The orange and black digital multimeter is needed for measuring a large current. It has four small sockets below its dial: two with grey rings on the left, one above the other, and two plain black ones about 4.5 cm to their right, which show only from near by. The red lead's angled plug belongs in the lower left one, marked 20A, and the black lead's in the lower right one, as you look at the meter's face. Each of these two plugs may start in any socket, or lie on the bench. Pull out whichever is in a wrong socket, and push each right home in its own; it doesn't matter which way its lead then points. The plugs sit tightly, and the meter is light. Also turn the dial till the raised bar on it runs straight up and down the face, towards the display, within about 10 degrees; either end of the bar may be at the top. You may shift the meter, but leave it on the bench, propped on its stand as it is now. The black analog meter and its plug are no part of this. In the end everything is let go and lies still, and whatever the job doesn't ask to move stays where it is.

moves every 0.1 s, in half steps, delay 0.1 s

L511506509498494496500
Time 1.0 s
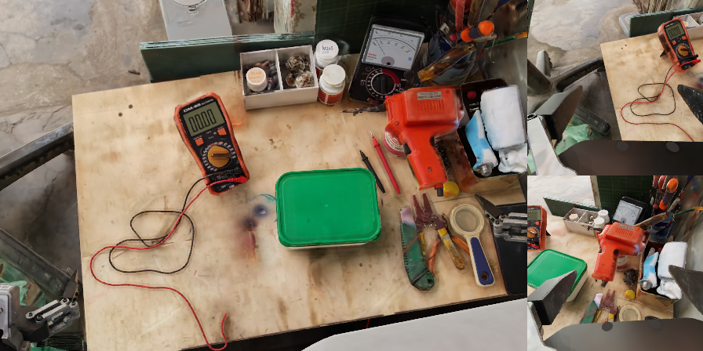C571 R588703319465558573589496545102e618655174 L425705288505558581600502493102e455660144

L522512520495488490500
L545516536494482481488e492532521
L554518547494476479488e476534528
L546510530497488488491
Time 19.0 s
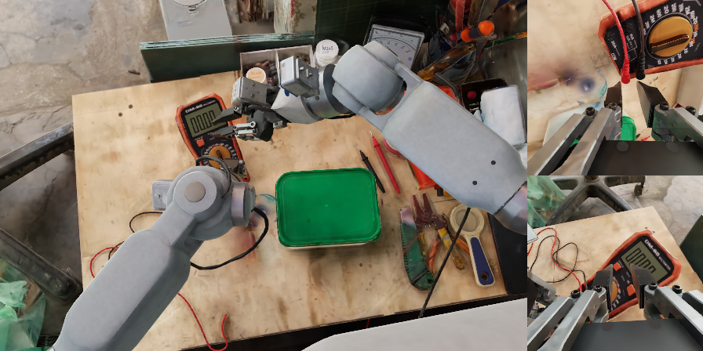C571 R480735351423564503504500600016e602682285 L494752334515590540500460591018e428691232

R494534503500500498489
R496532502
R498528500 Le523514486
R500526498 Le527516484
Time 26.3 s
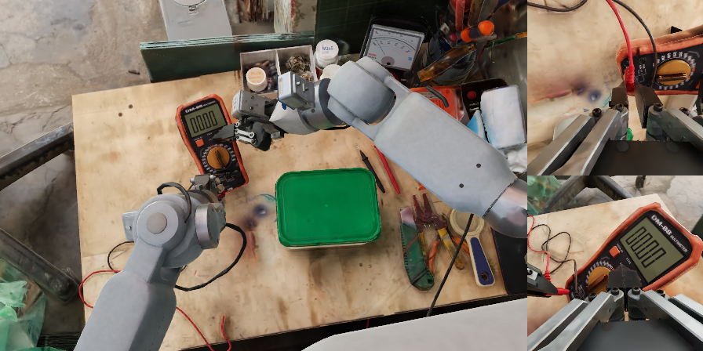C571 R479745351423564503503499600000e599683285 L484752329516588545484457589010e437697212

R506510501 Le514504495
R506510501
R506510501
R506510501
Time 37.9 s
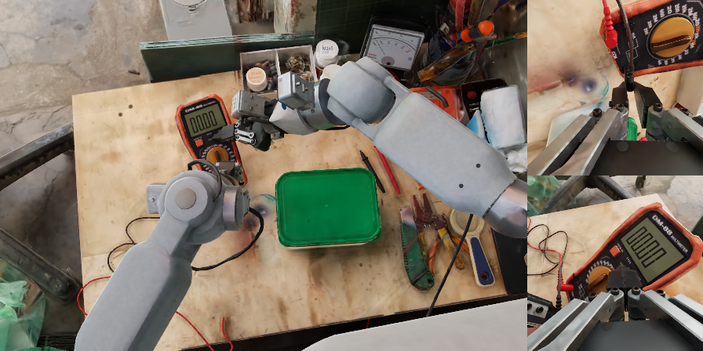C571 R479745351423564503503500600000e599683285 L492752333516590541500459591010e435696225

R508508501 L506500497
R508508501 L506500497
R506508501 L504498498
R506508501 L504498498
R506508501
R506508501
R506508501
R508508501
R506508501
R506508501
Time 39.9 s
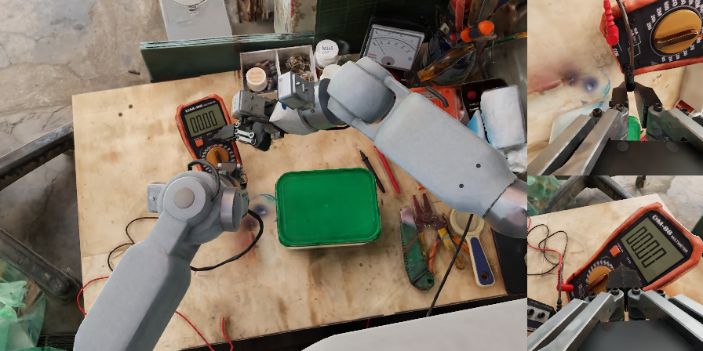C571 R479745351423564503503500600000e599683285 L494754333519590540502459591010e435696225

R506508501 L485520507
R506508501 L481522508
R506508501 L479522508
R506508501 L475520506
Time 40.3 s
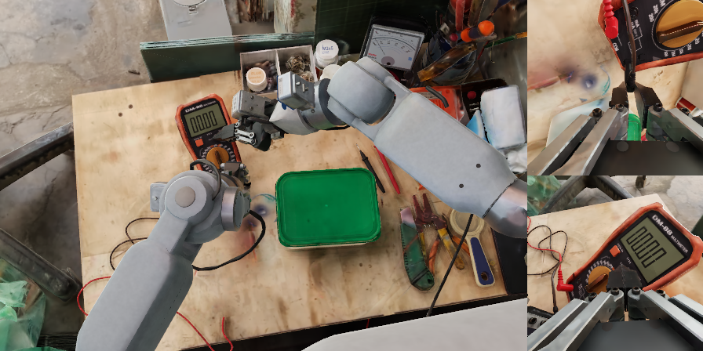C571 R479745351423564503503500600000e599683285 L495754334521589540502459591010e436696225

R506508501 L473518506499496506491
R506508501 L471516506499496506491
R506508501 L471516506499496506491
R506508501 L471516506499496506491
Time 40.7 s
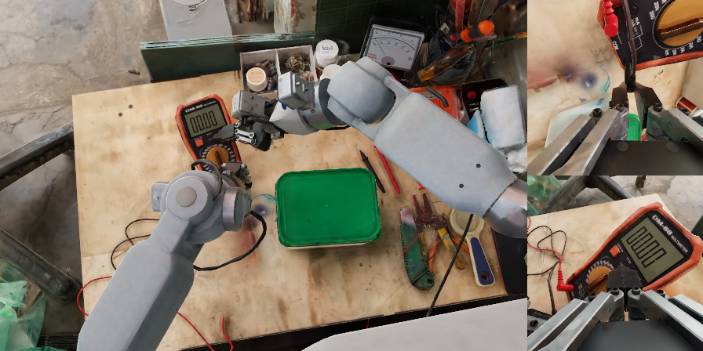C571 R479745351423564503503500600000e599683285 L496755334521589540502459591010e436696225

R506508501 L471516506499496506491
R506508501 L471516506500496504491
R506508501 L471516506500496504491
R506508501 L471516506499496506491
R506508501 L471516506499496506491
R506508501 L471516506499496506491
R506508501 L471516506499496506491
R506508501 L486506501500498502491
R506508501 L500494498500500500491
R506508501 L501486494
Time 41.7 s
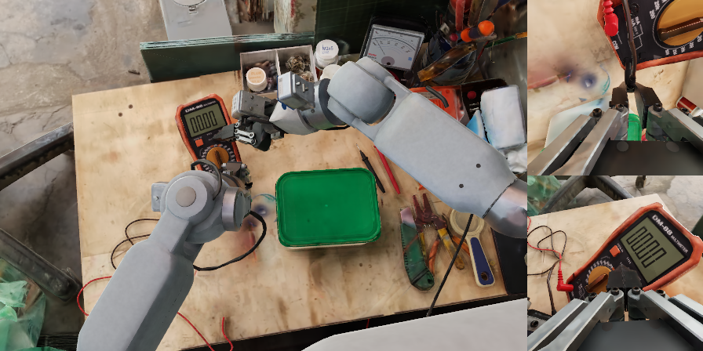C571 R479745351423564503503500600000e599683285 L496755334521589540502459591010e436696225

R506508501 L499480490
R506508501 L491484491501504490491
R506508501 L483492493500508480491
R506508501 L464498495498508474491
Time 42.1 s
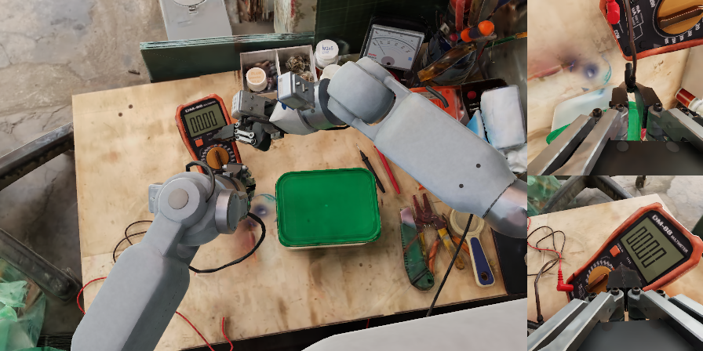C571 R479745351423564503503500600000e599683285 L497751332528588539503459591010e434695223

R506508501 L462500495498510474491
R506508501 L464506499499506484491
R506508501 L470506499499504486491
R506508501 L480502494499506484491
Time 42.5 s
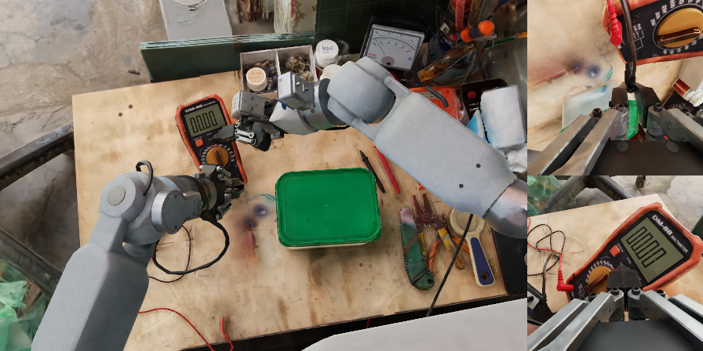C571 R479745351423564503503500600000e599683285 L493750331545582536502459591010e429693218

R506508501 L470504497499504488491
R506508501 L476504498499504488491
R506508501 L482506498499502492491
R506508501 L480508498499502492491
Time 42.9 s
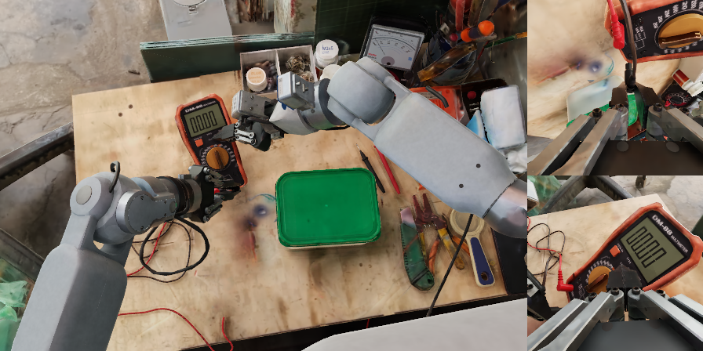C571 R479745351423564503503500600000e599683285 L491750330555577534502459591010e427692217

R506508501 L482502496499504488491e513508493
R506508501 L476504498499502492491e519510494
R506508501 L486504501
R506508501 L494504501
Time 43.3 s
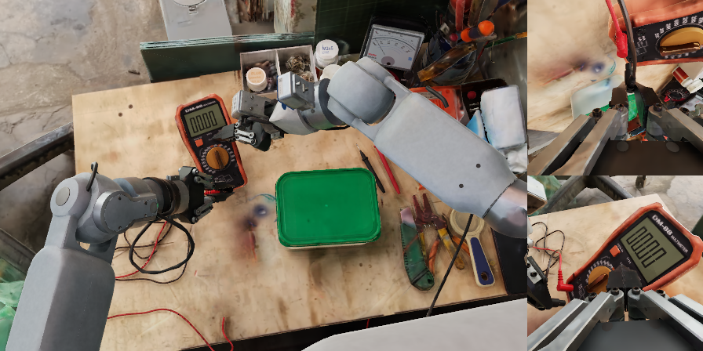C571 R479745351423564503503500600000e599683285 L488750329560573532502459591010e429693216

R506508501 L496504500
R506508501
R506508501
R506508501
R506508501
R506508501
R506508501
R506508501
R506508501
R506508501
R506508501
R506508501 L512502505500498502491
R506508501 L521502510501494506491
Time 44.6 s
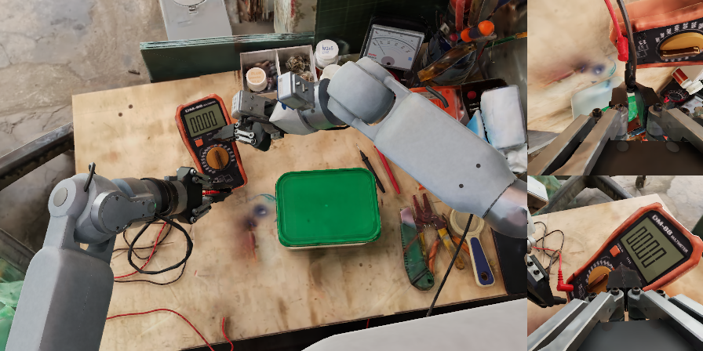C571 R479745351423564503503500600000e599683285 L488751329560574532501459591010e429693216

R506508501 L525500508
R506508501 L526498504502498502491
R506508501 L518502506502498504491e524510500
R506508501 L522500504e524512500
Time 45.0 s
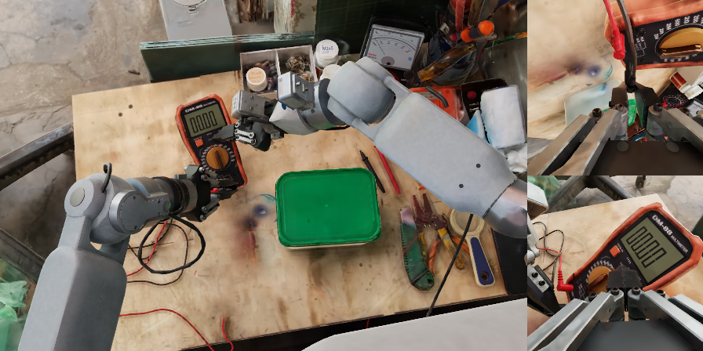C571 R479745351423564503503500600000e599683285 L491752331556575535500458591010e432694216

R506508501 L518498506502498502491
R506508501 L508500505
R506508501 L508502503
R506508501 L506506504
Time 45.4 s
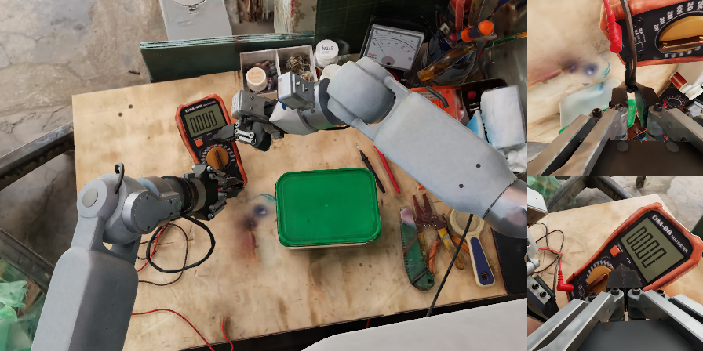C571 R479745351423564503503500600000e599683285 L493752332554576536499458591010e435696216

R506508501 L504510504
R506508501 L504506504
R506508501 L502500504
R506508501 L504498504
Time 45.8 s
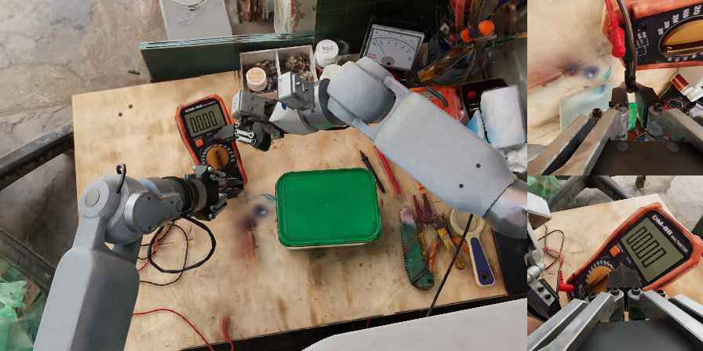C571 R479745351423564503503500600000e599683285 L493754332554576536499458591010e435696216

R506508501 L504498502
R506508501 L504498502
R506508501 L504498502
R506508501 L504498502
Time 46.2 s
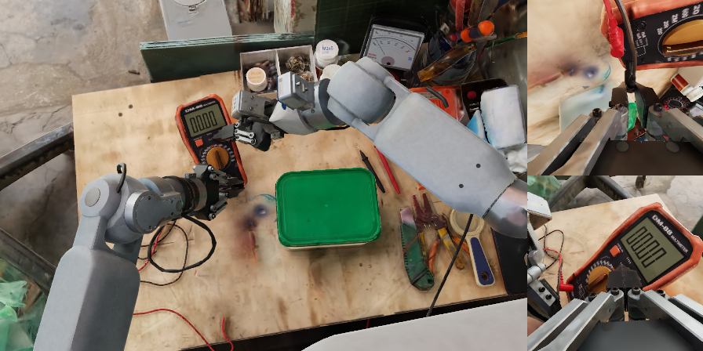C571 R479745351423564503503500600000e599683285 L493753333554576536499458591010e435696216

R506508501
R506508501
R506508501
R506508501
R506508501
R506508501
R506508501 L500502500
R506508501 L498504502
R506508501 L498506504
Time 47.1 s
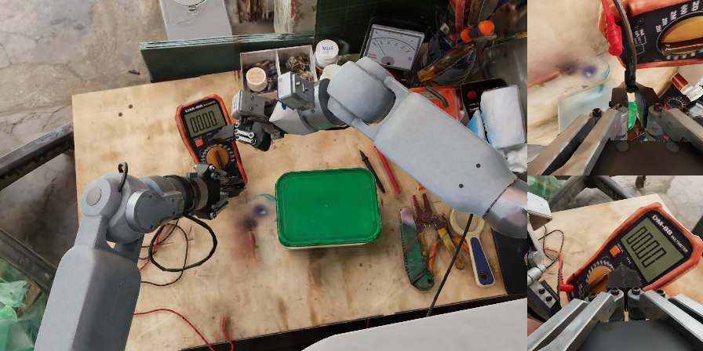C571 R479745351423564503503500600000e599683285 L493753333554576536500458591010e435696217

R506508501 L498506504
R506508501 L500508502
R506508501 L500508502
R506508501 L498506502
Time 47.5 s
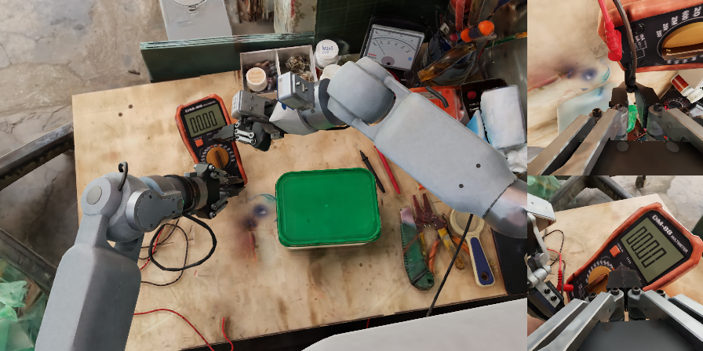C571 R479745351423564503503500600000e599683285 L493755333554576536500458591010e435696217

R506508501
R506508501
R506508501
R506508501
R506508501
R506508501
R506508501
R506508501
R506508501
R506508501
R506508501
R506508501
R506508501
R506508501
R506508501 L500504502
R506508501 L500510504
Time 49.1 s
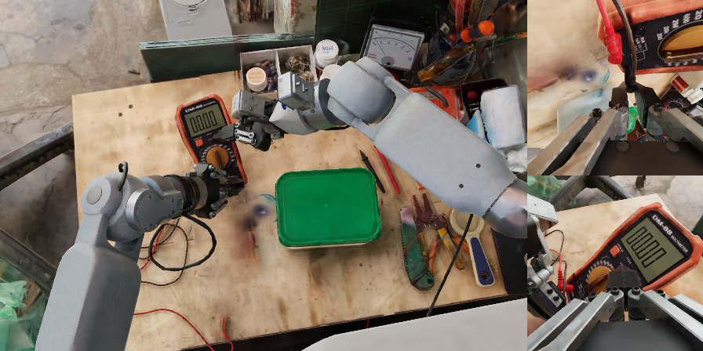C571 R479745351423564503503500600000e599683285 L493755334555576536500458591010e435696218

R506508501 L500510504
R506508501 L498508504
R506508501 L498510504
R506508501 L500506502
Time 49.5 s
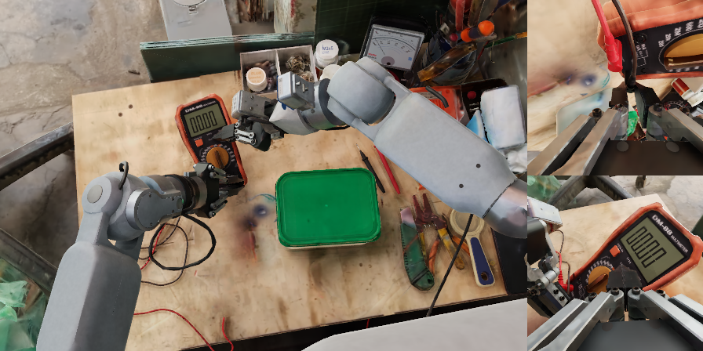C571 R479745351423564503503500600000e599683285 L493757334555576536500458591010e436696218

R506508501 L500504502
R506508501 L500504502
R506508501 L500504502
R506508501 L500504502
R506508501 L500504502
R506508501 L500504502
R506508501 L500504502
R506508501 L500504502
R506508501 L500504502
R506508501 L500504502
R506508501 L500504502
R506508501 L500504502
R506508501 L500506502
R506508501 L498508504
R506508501 L498508504
R506508501 L498506504
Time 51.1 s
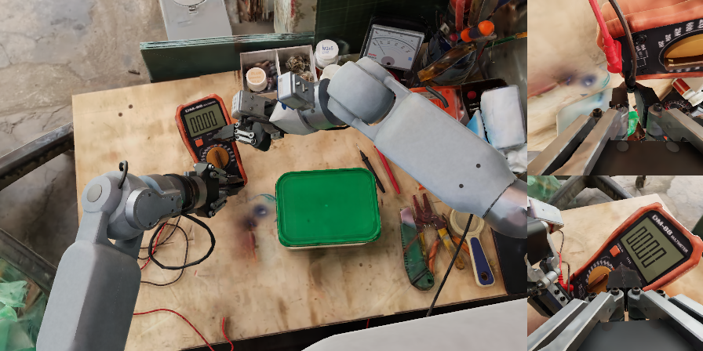C571 R479745351423564503503500600000e599683285 L493757334555576535500457590010e436696218

R506508501 L498506502
R506508501 L498506502
R506508501 L498506502
R506508501 L498506502
R506508501 L498506504
R506508501 L498506504
R506508501 L498506502
R506508501 L498506502
R506508501 L498506502
R506508501 L498506502
R506508501 L498506504
R506508501 L498504502500498500514
R506508501 L500500500500498500511
R506508501 L503480490500498500508
R506508501 L510458481
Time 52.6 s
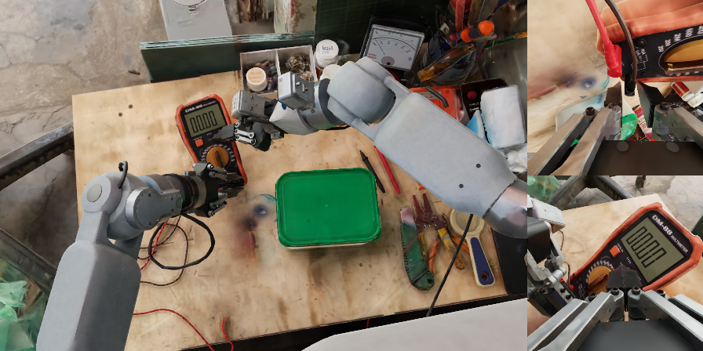C571 R479745351423564503503500600000e600683285 L493757334555576536499458591019e435696218

R508488501 L505436464502500500512
R510468501 L500424450502500500512
R514446501500500502516 L498430448502502500517
R512430499502498504516 L500442458502502500511
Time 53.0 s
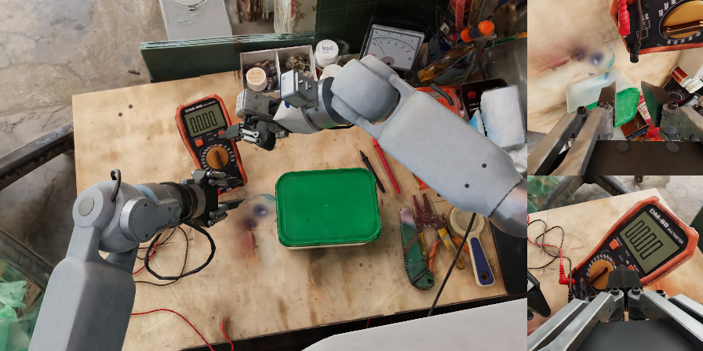C571 R482744351425566503504501600001e602683285 L493746327554576536499458591030e433695212

R510444503502498502523 L500468476500500500507
R500460502502498504514 L501486492
R496472500502500504508 L500496498
R500476502 L500496498
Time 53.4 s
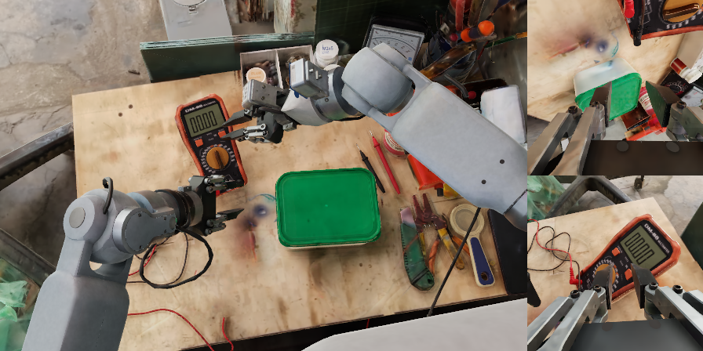C571 R484737351424565503504501600024e605681285 L493741323554576536500458591039e431694208

R500476498 L500496498
R498476498 L500496498
R496480500
R494486499 Le490494499
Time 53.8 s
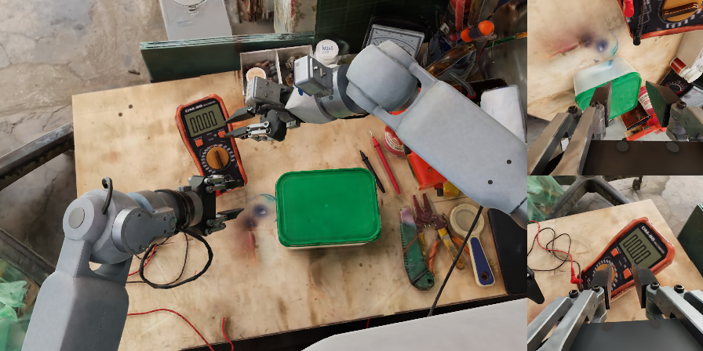C571 R486735351424565504505500600025e607680285 L493740323554576536500458591039e431693208

R494488499 Le490494499
R494488499
R494486499
R494488499e503492506
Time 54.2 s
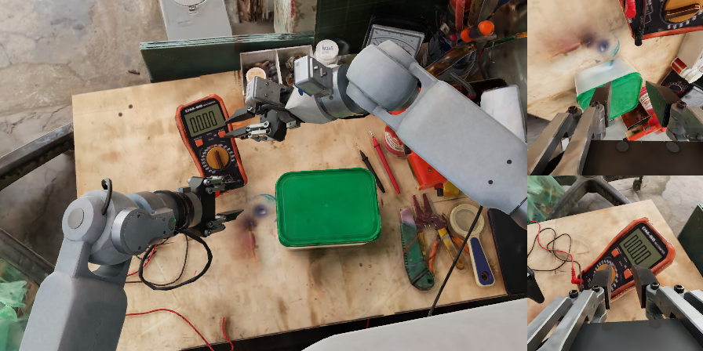C571 R485734351424565503505500600025e607680285 L493740322554576535499458591039e430693208

R496490500
R498496500
hold
hold
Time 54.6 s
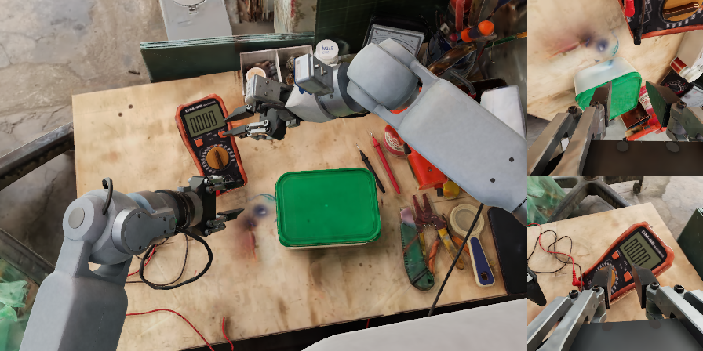C571 R485733351424565503505500600025e607680286 L493740323554576536500458591039e430693208

hold
hold
hold
hold
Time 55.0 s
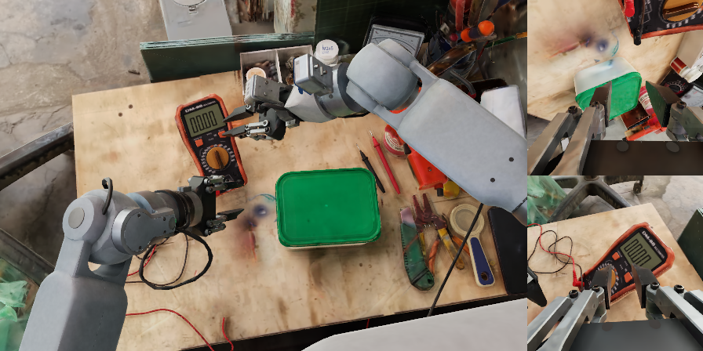C571 R485733351424565503504500600025e607680286 L493740323554576536500458591039e430693208

hold
hold
hold
hold
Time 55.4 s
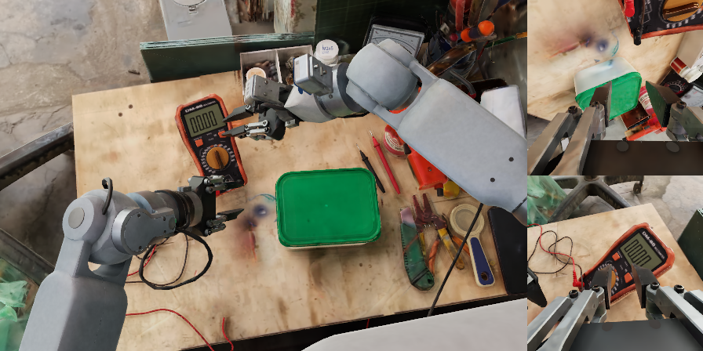C571 R485733351424564503504500600025e607680286 L493740323554576536500458591039e430693208

hold
hold
hold
hold
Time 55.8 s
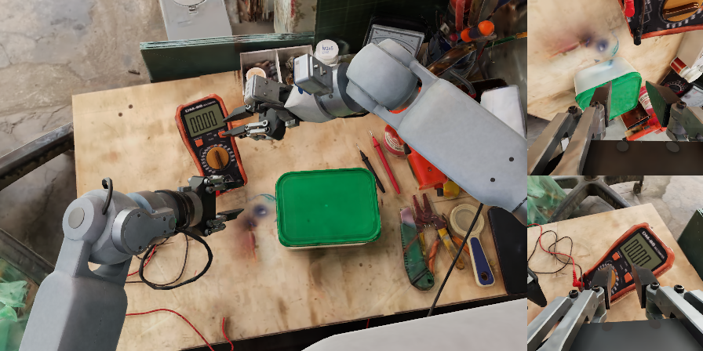C571 R485733351424564503504500600025e607680286 L493740323554576536500458591039e430693208

done
